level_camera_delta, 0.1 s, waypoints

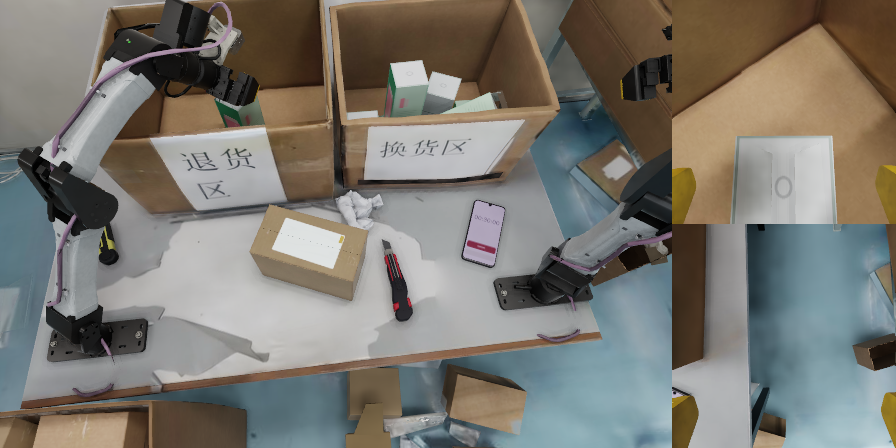R 574 566 546, -4 88 46, 100 -1 9, 94. L -235 629 644, 31 77 55, 86 2 -51, 93. Camera 865, -2 90 44, 100 2 0

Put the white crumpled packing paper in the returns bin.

R500500500 L490490470491499506501
